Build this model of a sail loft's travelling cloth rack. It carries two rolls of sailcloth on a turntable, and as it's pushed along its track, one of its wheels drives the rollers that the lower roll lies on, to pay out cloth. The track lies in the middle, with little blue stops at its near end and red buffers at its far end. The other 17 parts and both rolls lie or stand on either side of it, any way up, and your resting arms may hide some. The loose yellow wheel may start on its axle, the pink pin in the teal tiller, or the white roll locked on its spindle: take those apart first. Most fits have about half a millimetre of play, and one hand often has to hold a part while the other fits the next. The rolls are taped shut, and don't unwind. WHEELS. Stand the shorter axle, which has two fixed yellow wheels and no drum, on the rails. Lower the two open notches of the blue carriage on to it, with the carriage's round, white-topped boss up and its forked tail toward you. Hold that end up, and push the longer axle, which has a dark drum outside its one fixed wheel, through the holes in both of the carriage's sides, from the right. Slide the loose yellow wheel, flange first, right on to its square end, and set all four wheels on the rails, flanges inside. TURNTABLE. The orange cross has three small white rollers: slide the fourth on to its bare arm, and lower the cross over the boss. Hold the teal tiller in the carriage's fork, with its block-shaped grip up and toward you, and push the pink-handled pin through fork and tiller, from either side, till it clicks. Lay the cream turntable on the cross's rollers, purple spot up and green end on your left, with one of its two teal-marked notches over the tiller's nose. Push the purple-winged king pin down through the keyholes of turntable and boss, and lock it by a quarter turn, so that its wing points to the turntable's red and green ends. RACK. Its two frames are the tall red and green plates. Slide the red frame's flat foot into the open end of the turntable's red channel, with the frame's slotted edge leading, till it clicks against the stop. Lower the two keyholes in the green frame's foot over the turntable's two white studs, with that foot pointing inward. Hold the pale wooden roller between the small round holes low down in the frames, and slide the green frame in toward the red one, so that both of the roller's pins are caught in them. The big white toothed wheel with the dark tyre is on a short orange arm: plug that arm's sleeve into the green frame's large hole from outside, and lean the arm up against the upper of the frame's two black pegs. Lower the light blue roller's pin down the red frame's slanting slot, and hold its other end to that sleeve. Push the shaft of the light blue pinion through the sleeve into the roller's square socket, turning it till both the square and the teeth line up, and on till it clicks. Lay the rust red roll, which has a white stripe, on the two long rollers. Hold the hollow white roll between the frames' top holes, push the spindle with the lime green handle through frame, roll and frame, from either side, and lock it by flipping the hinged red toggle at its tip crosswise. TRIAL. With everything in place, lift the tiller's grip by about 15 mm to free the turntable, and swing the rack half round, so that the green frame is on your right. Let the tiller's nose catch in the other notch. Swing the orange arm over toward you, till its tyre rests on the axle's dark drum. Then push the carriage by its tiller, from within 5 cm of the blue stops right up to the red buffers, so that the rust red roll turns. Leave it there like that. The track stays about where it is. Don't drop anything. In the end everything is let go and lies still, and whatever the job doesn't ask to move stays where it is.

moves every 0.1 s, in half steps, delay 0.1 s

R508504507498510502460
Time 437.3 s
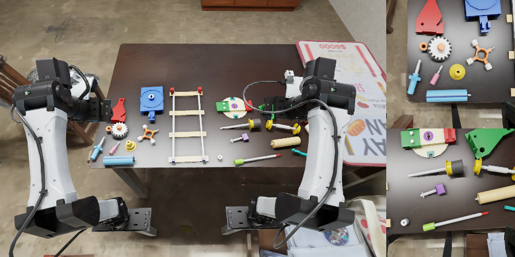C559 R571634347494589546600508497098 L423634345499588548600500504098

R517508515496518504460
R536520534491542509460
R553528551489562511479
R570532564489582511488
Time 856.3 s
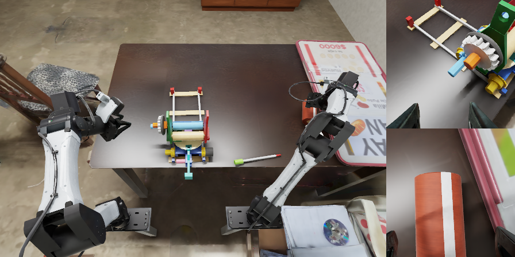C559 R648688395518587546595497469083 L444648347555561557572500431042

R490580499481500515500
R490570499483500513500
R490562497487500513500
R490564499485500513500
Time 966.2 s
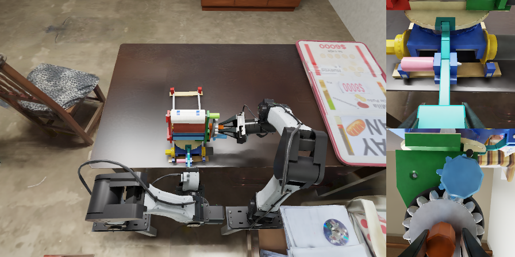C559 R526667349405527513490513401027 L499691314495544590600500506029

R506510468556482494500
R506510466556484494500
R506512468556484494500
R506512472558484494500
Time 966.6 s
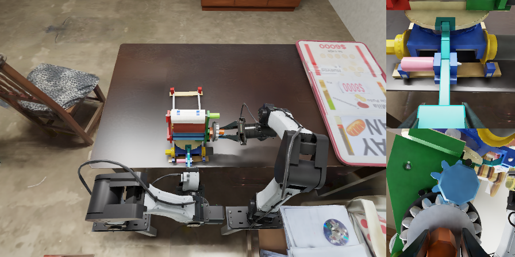C559 R526668345404526512499540409027 L499691314495544590600500506029

R507514478560482494500
R509516479560482492500
R507516482562482492500
R507518480562484492500
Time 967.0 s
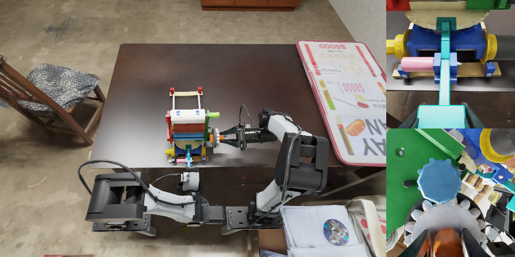C559 R526671341404524511508565424027 L499691314495544590600500506029

R507520482564484492500
R509522489566484492500
R510522495568482492500
R508524497570482492500
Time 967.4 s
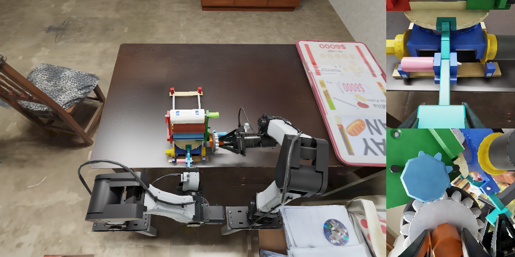C559 R526673338403524509515583446027 L499691314495544590600500506029

R508528499568482494500
R508532499568482494500
R508532503568482494500
R506536506566484494500
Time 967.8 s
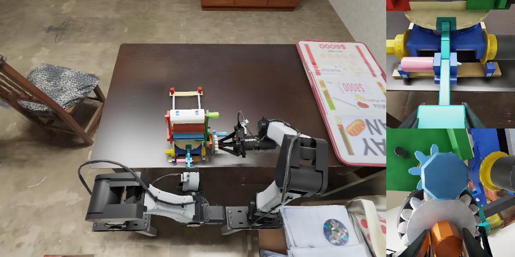C559 R526676337403524508521595477027 L499691314495544590600500506029

R506538508564484494500
R507536510564484494500
R505536514564482494500
R505534514564482494500
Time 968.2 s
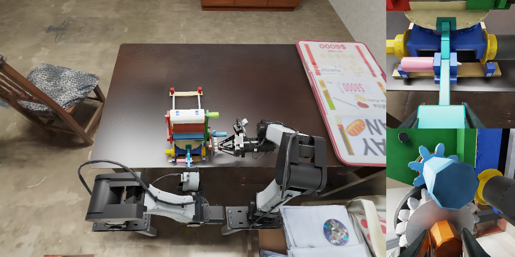C559 R526680337403524507525597508027 L499691314495544590600500506029

R503532514550486495500
R503530512538490498500
R503528512524494498500
R505526512514496499500
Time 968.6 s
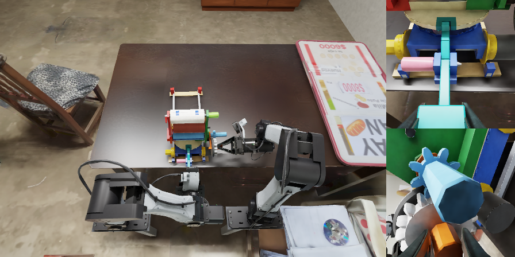C559 R526683338403525506526592530027 L499691314495544590600500506029

R503520508508498499500
R502516504
R502514504
R502512502
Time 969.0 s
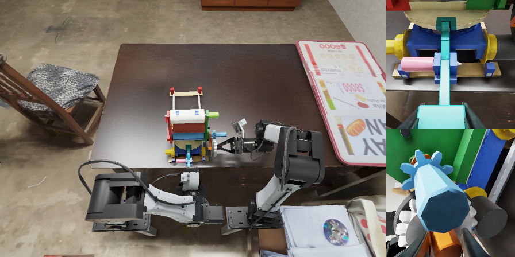C559 R526684339403525507526591533027 L499691314495544590600500506029

R502512502
R502510502
R502506502
R502504500
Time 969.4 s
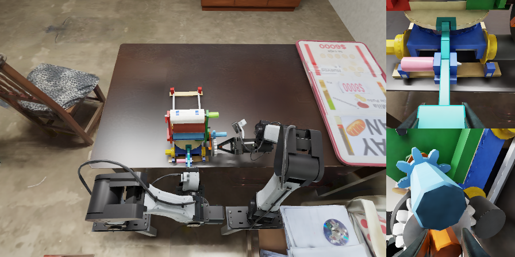C559 R526685339403524506525591534027 L499691314495544590600500506029

R502504500
R502504500
R502504500
R502504500
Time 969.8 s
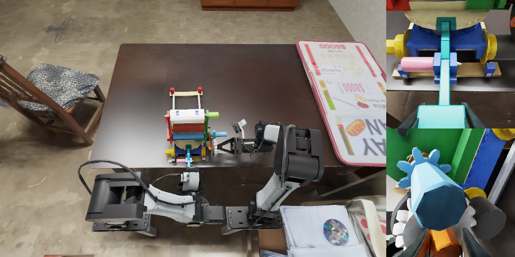C559 R526685339403524506524591534027 L499691314495544590600500506029

R502504500
R502504500
R502504500
R502504500
R502504500
R500502500500500500511
R498500502500500500511
R512490501502502502506
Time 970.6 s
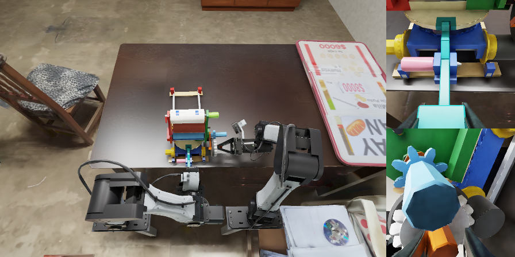C559 R526686339403525506525591532037 L499691314495544590600500506029

R524480502504504506500
R546474501502502506500
R558466496500502506500
R561462488500500506500
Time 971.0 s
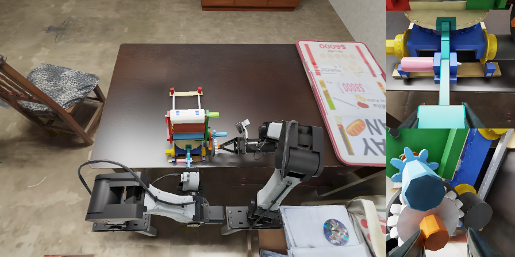C559 R533686341404526508527590533037 L499691314495544590600500506029

R559456478500498506500
R541458475499496508500 L499500508
R529460478499496508500 L499500516
R509466481497498510500 L500500528
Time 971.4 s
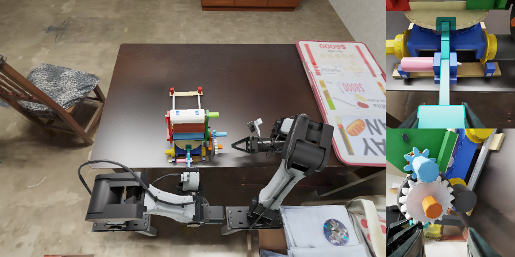C559 R543683339404526508527590535037 L499691314495544590600501505029

R501472488497500508500 L499500540
R496476494497502508500 L499500550
R496478498497502508500 L501500554
R496478500495504508500 L502500556
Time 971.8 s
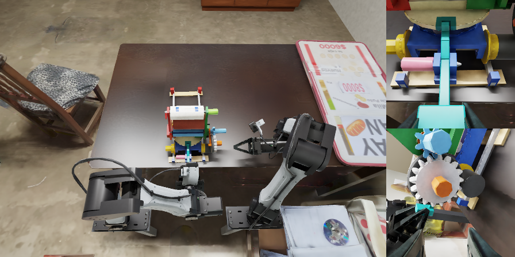C559 R543682338404526506526590536037 L498691320494544589600501506029

R496480500495504508500 L504500556
R498482502496504506500 L504500556
R498486504498504504500 L504500556
R500488506500504504500 L503500554502502494490
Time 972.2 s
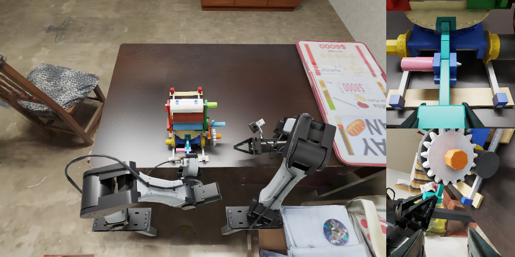C559 R543681337403524505524591534037 L498691329493544590600502507029

R500492506 L503500554502502494490
R500494506 L504500556502502494490
R500496504 L502500556
L502500556
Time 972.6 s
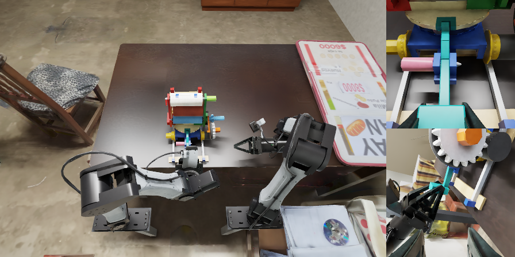C559 R543680338403522506523591533037 L497691336493544589600502507029

L504500556
L504500556
L504500558504502494490
L504500562506500494490
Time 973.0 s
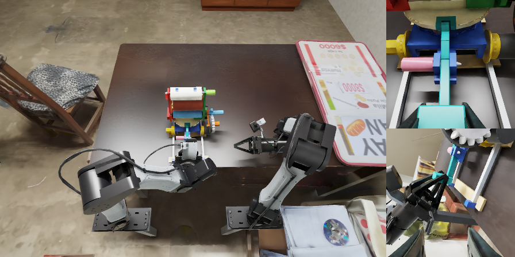C559 R543680338403522507523591533037 L497690343494546589600503505029

L504502564506500494490
L504500564506498494490
L506500564506500494490
L507500550504500494490
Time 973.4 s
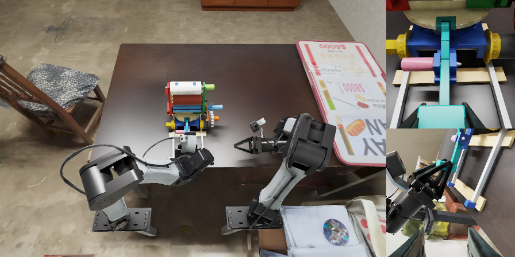C559 R543680338403522507523591533037 L496691351494545589600502505029

L507500548504500494490
L507500546504500494490
L509500546504500494490
L509500546504500494490
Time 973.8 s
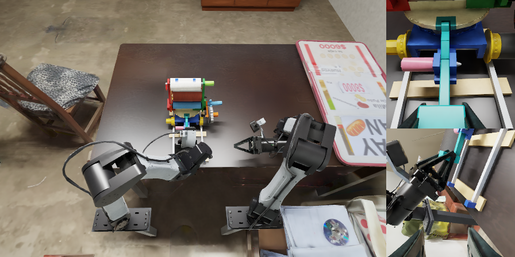C559 R543680338403522507523591533037 L496691355494545589600502505029

L509500542504500494490
L509500540503500492490
L508500532503500492490
L508500532503498492490
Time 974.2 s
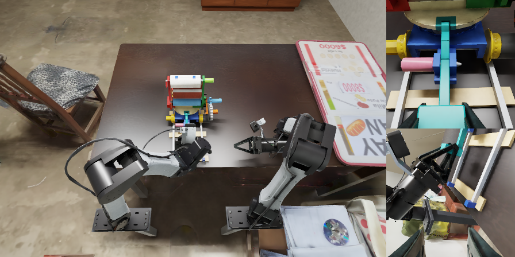C559 R543680338403522507523591533037 L496691359494545589600503505029

L508500534503498492490
L508500534503498492490
L508500530503500492490
L508500524506500494490
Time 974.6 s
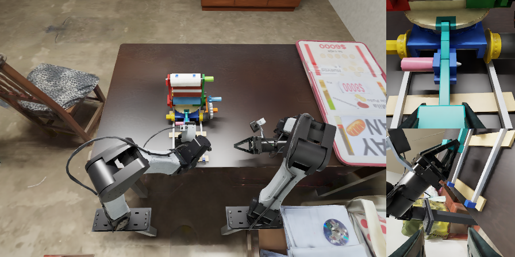C559 R543680338403522507523591533037 L496691360494545589600503505029

L507500522506500494490
L509500521505500492490
L509500521505500492490
L509500517503500492490
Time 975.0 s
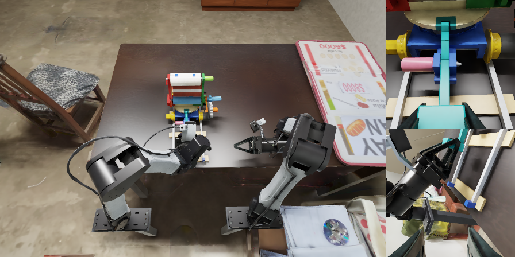C559 R543680338403522507523591533037 L496691362494544590600502506029

L509498511502500494490
L508498505
L506498502
L506498500
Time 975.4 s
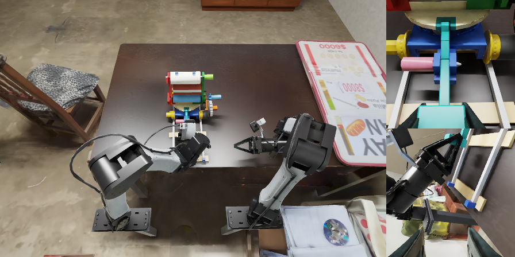C559 R543680338403522507523591533037 L496691363494544590600501506029

L506498500
L506498500
L506498500
L506498500
L506498500
L506498500
L506498500
L506498500
L504498500
L504498500
hold
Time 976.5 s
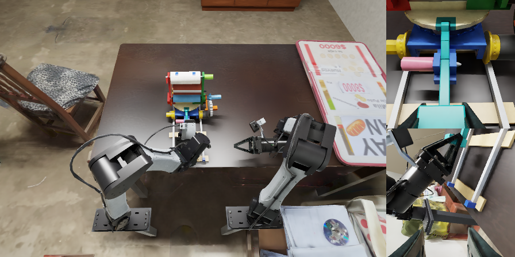C559 R543680338403522507523591533037 L496691363494544590600500506029

hold
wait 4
L500498506
L499498512
L501498512
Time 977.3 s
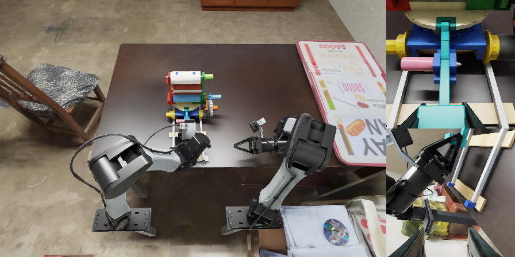C559 R543680338403522507523591533037 L496691363494544590600500506029

L499498514
L497498516
L497500516
L497500516
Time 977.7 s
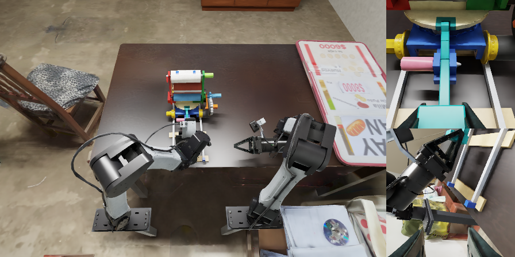C559 R543680338403522507523591533037 L497691365495544590600499507029

L495500512
L497500508
L496500506
L496500506
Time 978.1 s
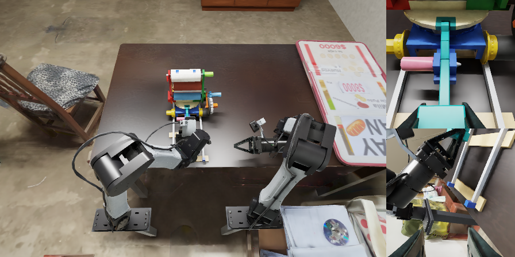C559 R543680338403522507523591533037 L497691366495544590600498507029

L496500506
L496500504
L496500504
L496500504
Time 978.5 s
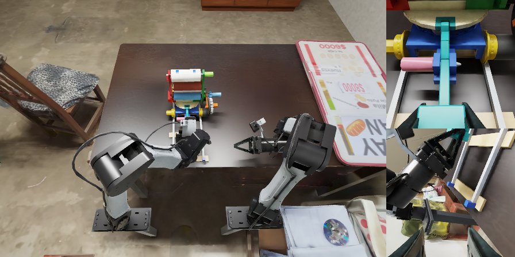C559 R543680338403522507523591534037 L497691366495544590600500506029

L496500504
L496500504
L496500504
L496500504
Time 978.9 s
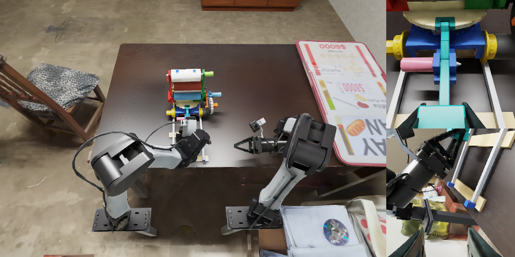C559 R543680338403522507523591534037 L497691366495544590600500506029

L494500504
L498500502500500500528
L500500500500500500528
L498500500500500500524
L498500494
L499494482
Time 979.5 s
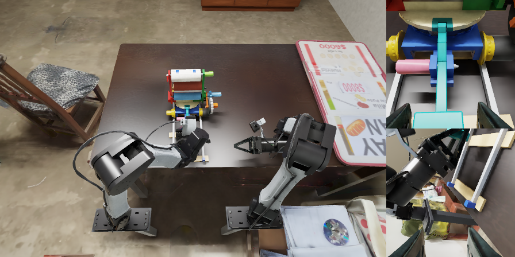C559 R543680338403522507523591534037 L498691368497544590600497504056

L500490472
L499486460
L495480452500496506500
L492470440500496506500
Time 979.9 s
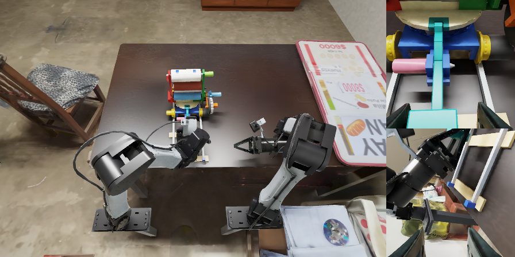C559 R543680338403522507523591534037 L500691366499545589600497502056

L482458435500492506500
L475454427501492508500
L475454421499492508500
L473458418499492510500
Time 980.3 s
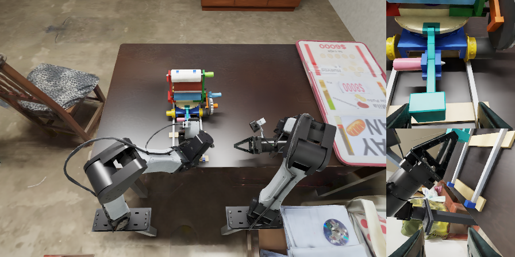C559 R543680338403522507523591534037 L502684359501544590600494501056

L467462420499490512500
L458472435499488514500
L456478447499488516500
L458484463501488514500
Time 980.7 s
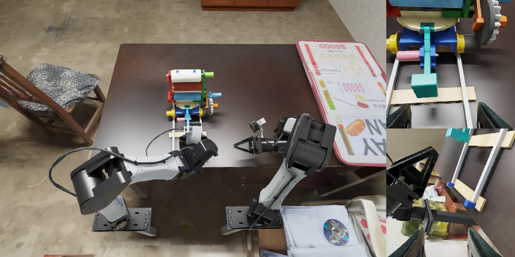C559 R543680338403522507523591534037 L503679351502545589600494500056

L462486472503488514500
L465484478503490512500
L469482480505490510500
L471482482505492510500
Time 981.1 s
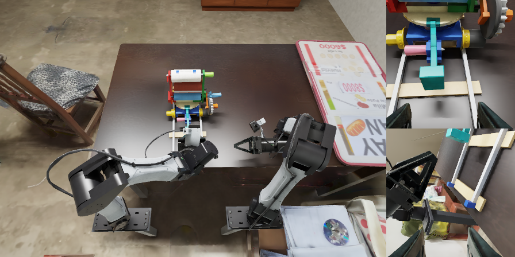C559 R543680338403522507523591534037 L501680350500547589600497502056

L473480482506492508500
L475482486505492508500
L475494490503492510500
L480506493501494510500
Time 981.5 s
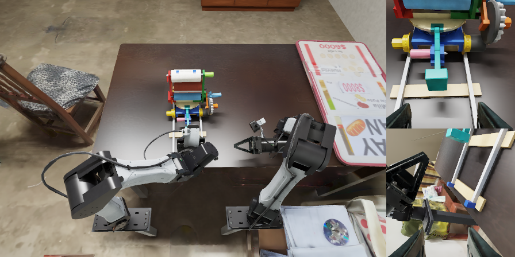C559 R543680338403522507523591534037 L500676348498544590600497504056

L488508497499498508500
L494506498
L498506498
L500506498
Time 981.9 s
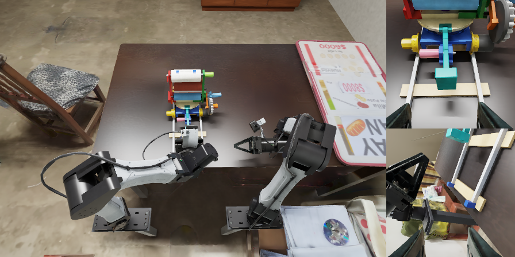C559 R543680338403522507523591534037 L498677348495544590600500506056

L500504500
L500504500
L500504500
L500504500
L500504500
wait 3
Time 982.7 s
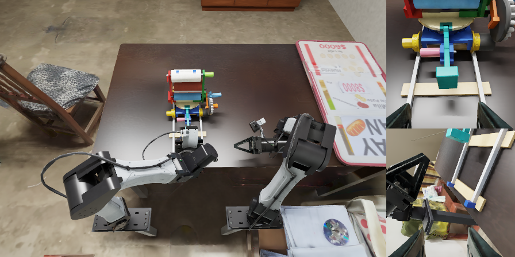C559 R543680338403522507523591534037 L498677348495544590600501506056

hold
hold
hold
hold
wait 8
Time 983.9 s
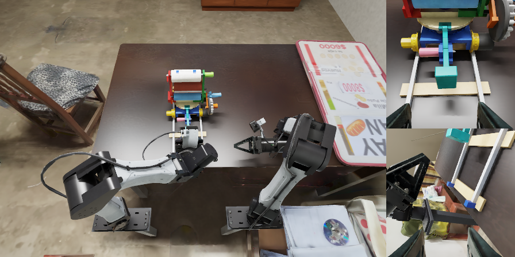C559 R543680338403522507523591534037 L498677348495544590600500505056

done
